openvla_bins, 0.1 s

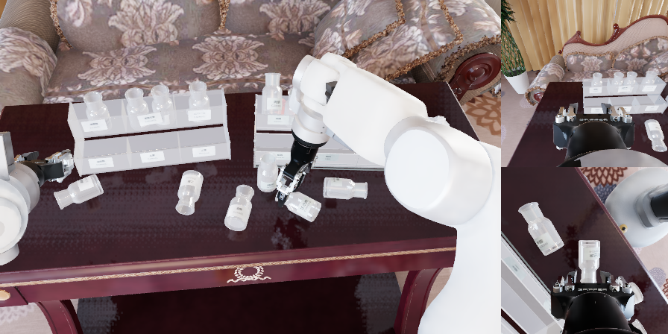R 78 62 1020, -18 68 71, -54 53 -65, 53. L -350 -24 857, -10 -30 95, 99 -8 8, 54. Camera 838, 1 -65 -76

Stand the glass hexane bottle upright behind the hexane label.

128 129 128 127 128 127 33 128 128 128 128 128 128 134
